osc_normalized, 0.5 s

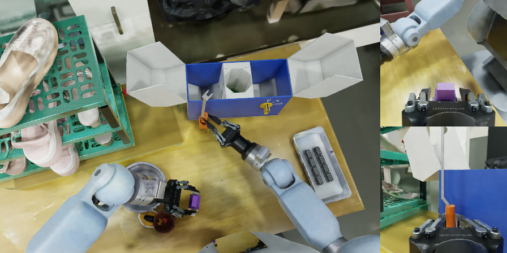R 480 -66 112, 83 56 -7, 56 -83 1, 18. L 217 41 178, -27 -62 -73, -92 40 0, 56. Camera 170 71 1178, 26 -7 -96, -26 -97 0

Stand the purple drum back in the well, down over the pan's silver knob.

[-0.001, 0.006, -0.142, 0.000, 0.000, 0.000, 1.00, 0.000, 0.000, 0.000, 0.000, 0.000, 0.000, -0.09]
